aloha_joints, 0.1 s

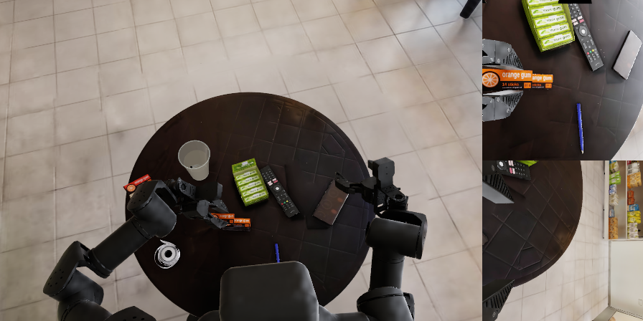R joints 4 -13 -22 -139 12 75 49, 479 -348 175, 78 20 -59, 24 -97 -2, 108. L joints -42 49 -54 -116 4 44 -69, 379 77 89, -6 -49 -87, -99 13 0, 33. Camera 32 24 1210, 44 -2 -90, -9 -100 -2
[-0.732, 0.855, -0.943, -2.017, 0.078, 0.770, -1.204, 0.31, 0.069, -0.231, -0.377, -2.426, 0.212, 1.307, 0.848, 1.00]

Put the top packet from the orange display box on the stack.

[-0.732, 0.843, -0.948, -2.022, 0.070, 0.786, -1.199, 0.00, 0.069, -0.231, -0.377, -2.426, 0.212, 1.307, 0.848, 1.00]
